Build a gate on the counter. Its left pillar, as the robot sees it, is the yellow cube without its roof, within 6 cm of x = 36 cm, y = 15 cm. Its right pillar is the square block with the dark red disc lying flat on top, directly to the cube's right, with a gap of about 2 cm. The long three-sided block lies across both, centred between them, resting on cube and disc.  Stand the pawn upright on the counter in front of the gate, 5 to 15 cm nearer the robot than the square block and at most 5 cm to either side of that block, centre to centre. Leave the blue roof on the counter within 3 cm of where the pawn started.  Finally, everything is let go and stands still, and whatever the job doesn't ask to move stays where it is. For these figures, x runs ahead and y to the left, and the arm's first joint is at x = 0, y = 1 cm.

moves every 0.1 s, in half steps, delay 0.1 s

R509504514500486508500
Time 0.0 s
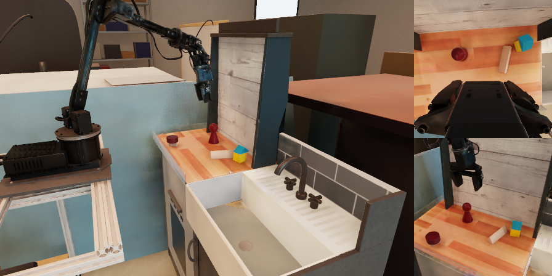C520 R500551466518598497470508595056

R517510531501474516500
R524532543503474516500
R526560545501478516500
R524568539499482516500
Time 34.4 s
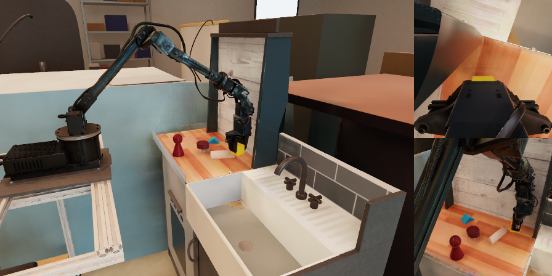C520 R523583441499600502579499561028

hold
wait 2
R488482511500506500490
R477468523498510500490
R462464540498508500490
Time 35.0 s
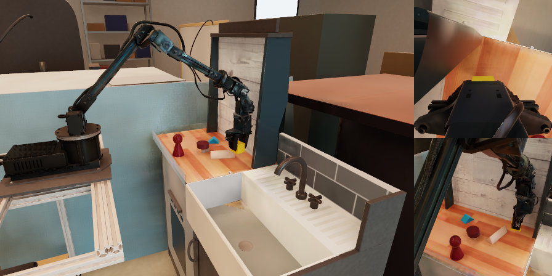C520 R524579441501600502582498557028

R450470552500506500490
R443478561500502502490
R441480565500500502490
R441482563500502502490
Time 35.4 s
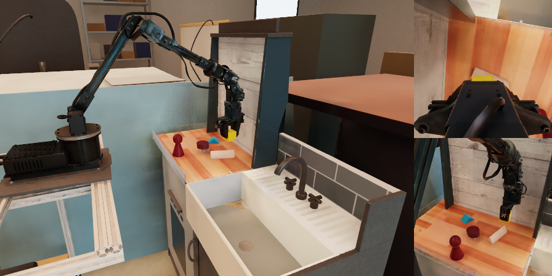C520 R516573449502600502586498551028

R439482563500502502490
R437486565498502502490
R435492567498502502490
R433496565498502502490
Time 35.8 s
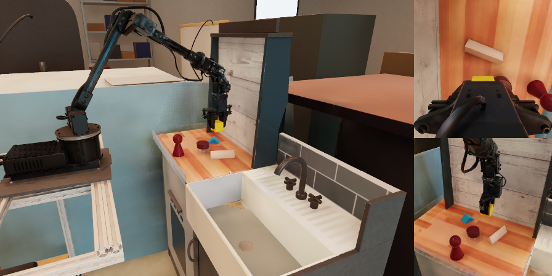C520 R506570460501600502589498546028

R437520557498502502490
R442542551500500502490
R448554546498502502490
R461558532
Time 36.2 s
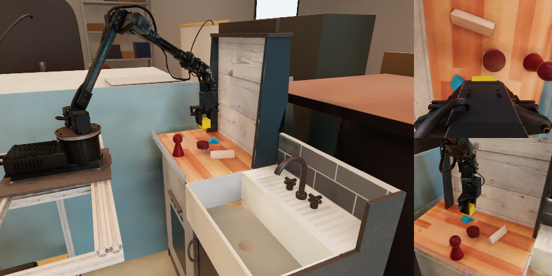C520 R497573469502600502591498541028

R471562519498500502490
R480556509
R484546507498502502490
R484538507
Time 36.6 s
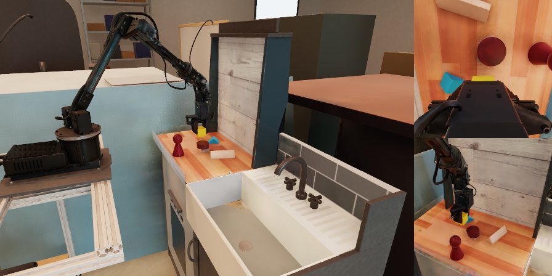C520 R495582471501600502592498539028

R484534505
R486530505500500500490
R488524505
R486524505
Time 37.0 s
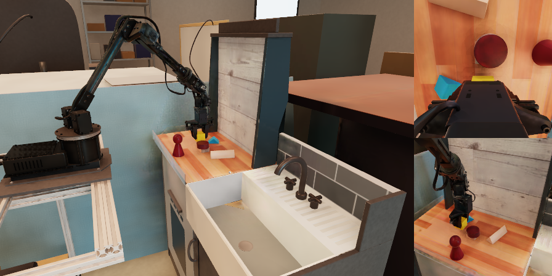C520 R494586472501600502592498538028

R488524505
R488526503
R490522504
R490516502
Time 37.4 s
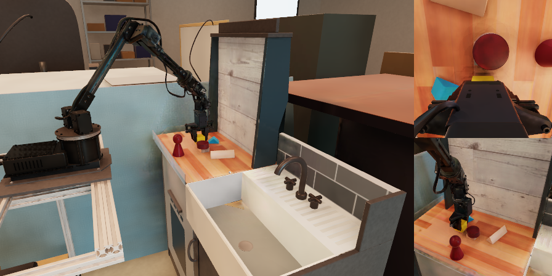C520 R494588472501600502592498538028

R490512504
R490510502
R490510504
R490510504
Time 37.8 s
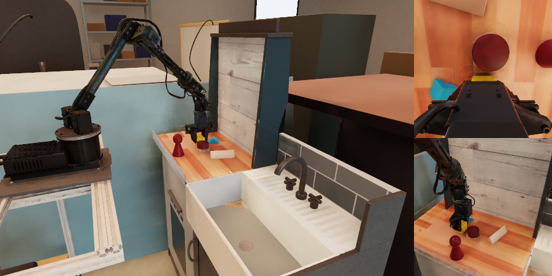C520 R494588472501600502592498539028

R490508502
R494504502
hold
hold
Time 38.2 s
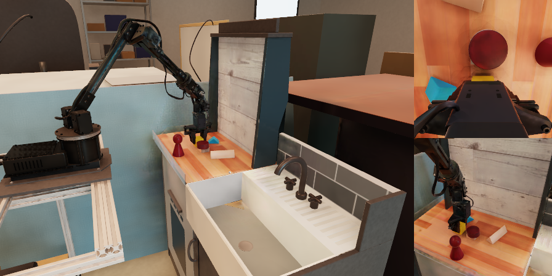C520 R493589472501600501592499539028

hold
R500500500500500500515
R500502500500500500515
R500500500500500500513
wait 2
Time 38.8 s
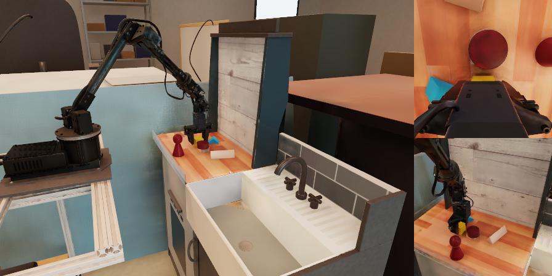C520 R493590472501600501592498539042

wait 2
R502468498
R502438498
R508444494500486500507
R518458489504472500507
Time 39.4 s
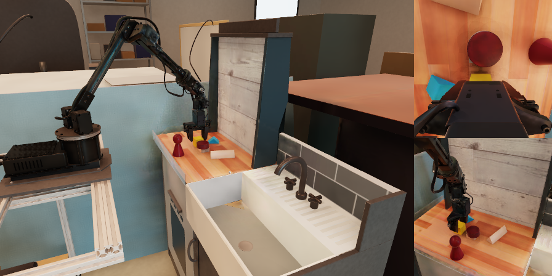C520 R493584472501600501591499542045

R521476479502466500500
R527480475500468500500
R533482468500470500500
R536484464502470500500
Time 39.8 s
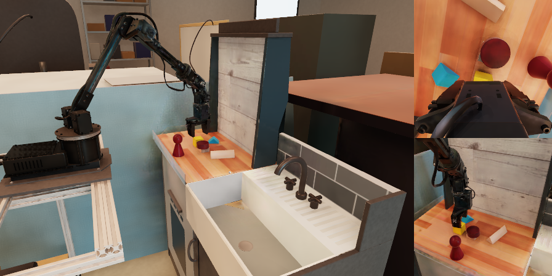C520 R494582470500600501575500567048

R534486462502470500500
R534486462500470500500
R534486464500470500500
R534488464502472500500
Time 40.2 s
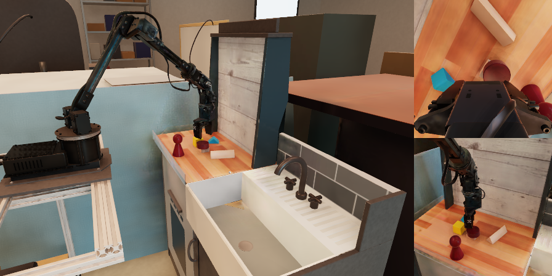C520 R499581464499600500555500584048

R534488464502470498500
R536488464502470498500
R536488464502472498500
R534492462502472500500
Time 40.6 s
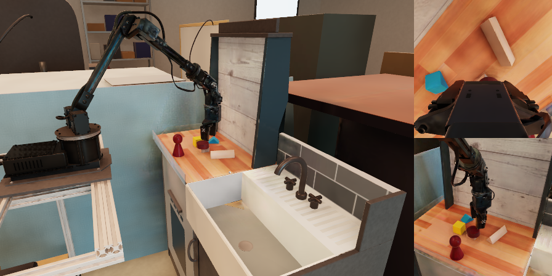C520 R504580459499600501532499595048

R534494462500470500500
R534496462500470500500
R532498464502470500500
R530504463500472500500
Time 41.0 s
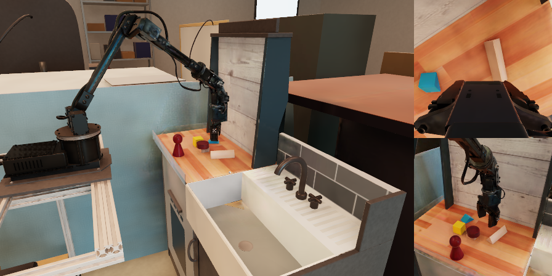C520 R509579455500600502506498600048

R523502471500486500500
R519508477500488500500
R517510481500482500500
R517512481500482500500
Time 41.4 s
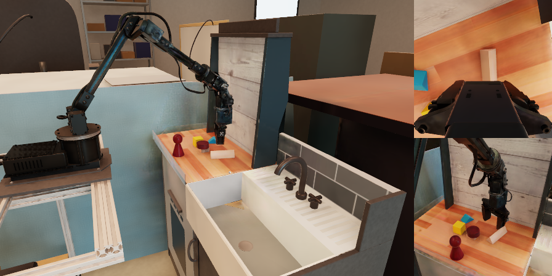C520 R511581452498600501491499600048

R515506483502490500500
R513506487
R512510491
R510512494
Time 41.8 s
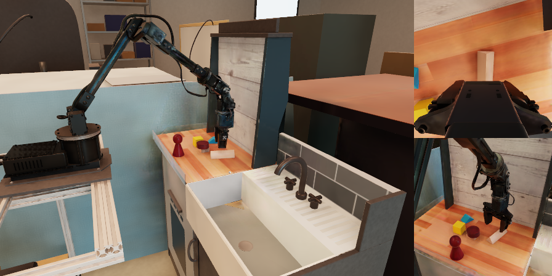C520 R511583450498600501486499599048

R510512494
R510508494
R510502492
R510498494
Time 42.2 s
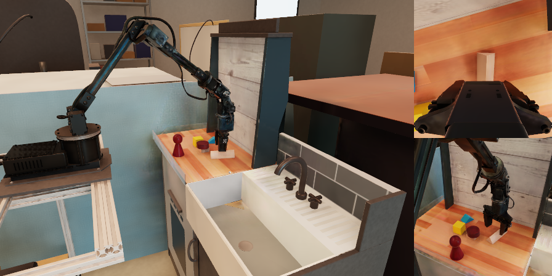C520 R511585450497600500486499599048

R510496494
R510498494
R510496494
R508498494
R506498498
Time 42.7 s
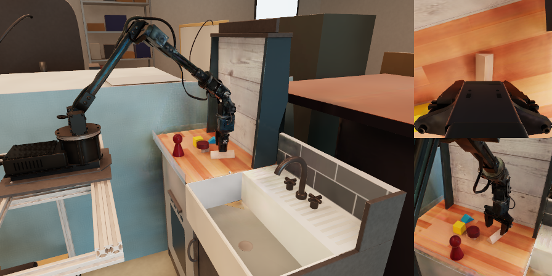C520 R512585450498600501486499599048

R504498498
hold
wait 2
R500514504
R502524504498500498500
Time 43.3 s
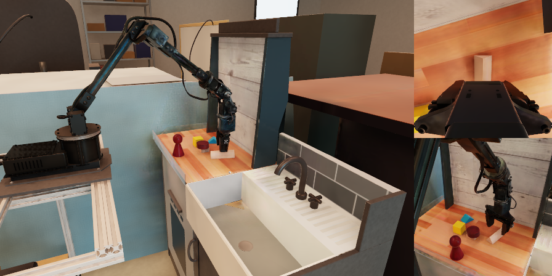C520 R513585450499600502487498599048

R496534506
R494534506498496500500
R494526506
R494516504
